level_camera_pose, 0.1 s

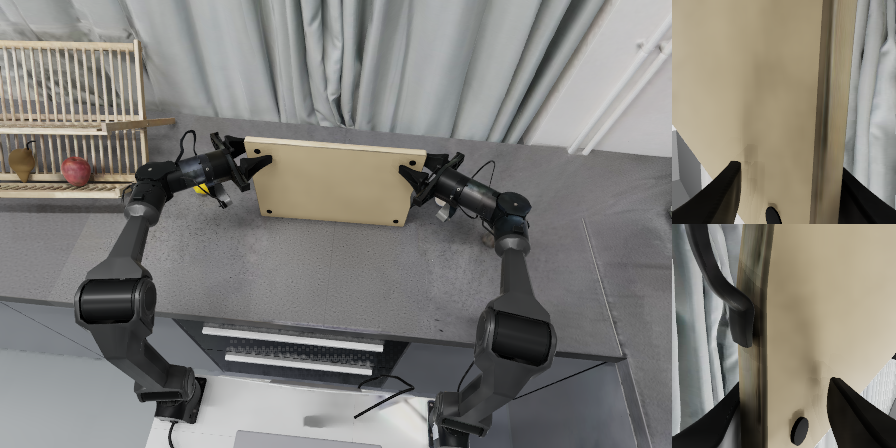R 174 644 559, -74 14 66, -66 0 -75, 46. L -144 644 584, 85 14 51, -52 -1 86, 46. Camera 883, 2 85 53, 100 -2 0
R544661390426514566434500425046 L464661396585514551448499586046

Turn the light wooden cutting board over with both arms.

R544660391426514566434499425039 L464660397585514551449499586039
